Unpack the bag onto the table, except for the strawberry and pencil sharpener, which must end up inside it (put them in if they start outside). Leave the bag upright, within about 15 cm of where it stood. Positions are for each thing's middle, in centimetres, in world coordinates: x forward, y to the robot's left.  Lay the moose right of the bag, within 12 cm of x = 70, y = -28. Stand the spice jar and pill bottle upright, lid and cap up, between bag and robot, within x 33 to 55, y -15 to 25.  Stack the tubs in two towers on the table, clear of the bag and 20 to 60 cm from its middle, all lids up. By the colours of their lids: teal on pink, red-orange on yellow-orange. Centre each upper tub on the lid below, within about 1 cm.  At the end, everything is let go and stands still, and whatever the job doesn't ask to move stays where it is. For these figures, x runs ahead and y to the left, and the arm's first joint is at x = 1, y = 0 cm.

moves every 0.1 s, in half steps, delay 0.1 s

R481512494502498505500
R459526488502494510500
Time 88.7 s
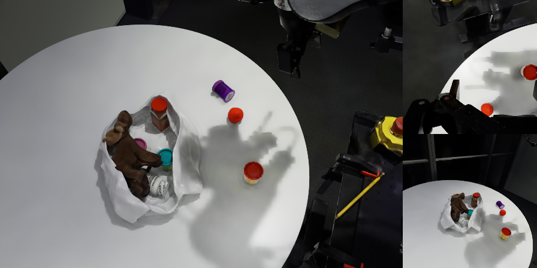C561 R554658381529595492444510418084e622545322

R437540480503490517494
R421550471504488520494
R419552470504488520495
R417552469504488521500
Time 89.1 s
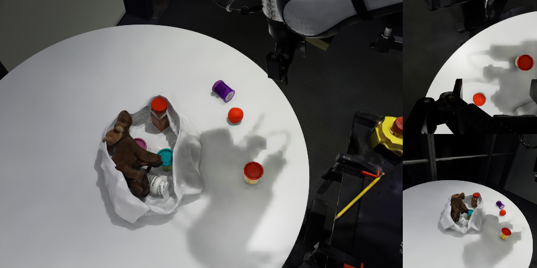C561 R546663379522597496447508416078e620546322

R416552471504488521500
R416552471505488522500
R416552471505488522492
R415554470505488524492
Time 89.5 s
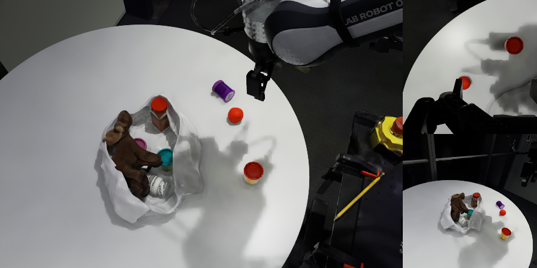C561 R534671375512599500452506413077e615547324

R416552471503488523494
R416552471504488521500
R416552471504486521500
R416552473504486521500
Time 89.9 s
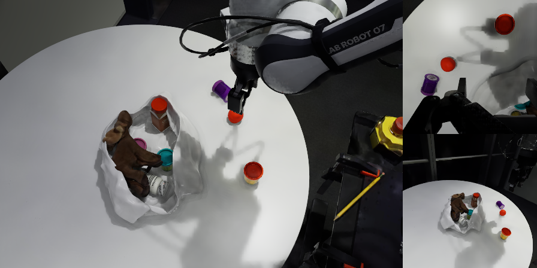C561 R522678371502600503456503410070e609548325

R414554472503486523492
R414554472505486524492
R415554475505486522494
R415554475505486522500
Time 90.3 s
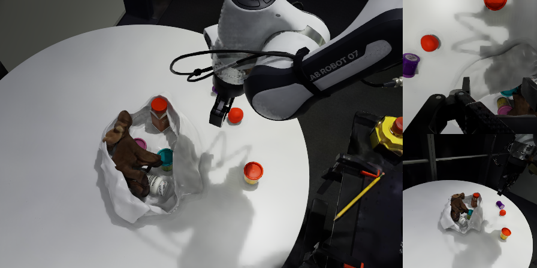C561 R510686367490599505461501408062e602551327

R413554474505486522500
R410552477504486521500
R406554480504486521500
R402554480505486522500
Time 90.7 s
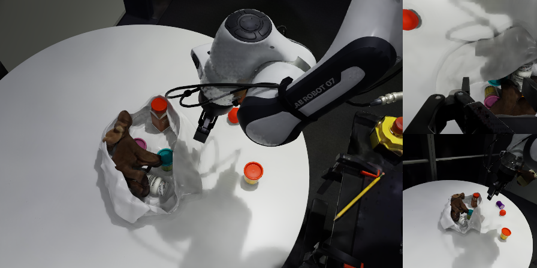C561 R499693363479598507467500406063e593555330

R403554482505486522500
R407554482506486520500
R414550486505486518500
R423544491505488518500
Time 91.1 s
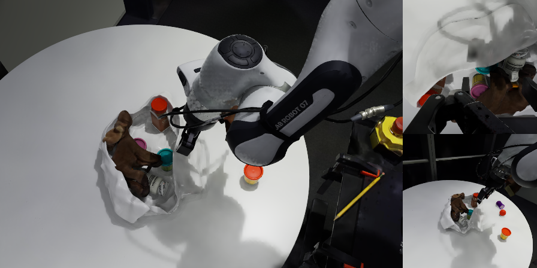C561 R488701359469595508472499404063e584561332

R433536494504490515500
R443528496505492513500
R452522498504492511500
R459516499505492509500
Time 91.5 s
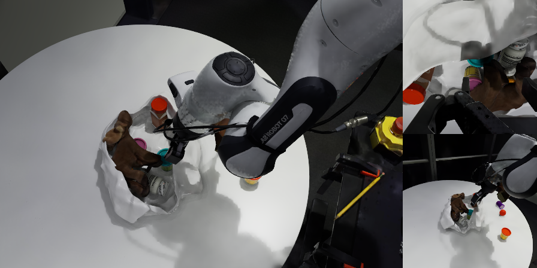C561 R480706358463593508476498403063e577567334

R462514501504492506500
R466512502504492506500
R467512500504494506500
R467512500503494508500
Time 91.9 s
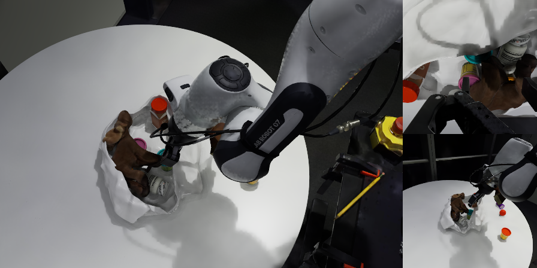C561 R477709358461592508477499403063e575570335

R471510500504494506500
R476506500504494506500
R481502503503494503500
R484500502503494503500
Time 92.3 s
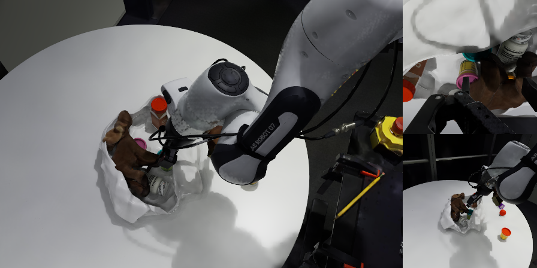C561 R475710357459591508478498402063e573572335

R484498502503496503500
R486498502503496503500
R488500501
R493502501
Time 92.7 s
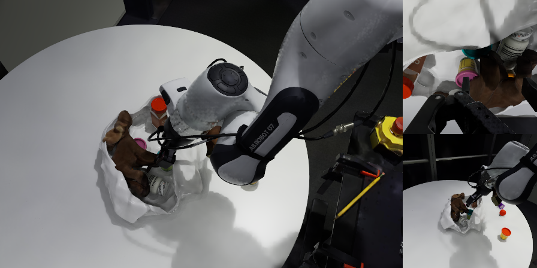C561 R474710357458590508479499402063e572572335

R496502500
hold
hold
hold
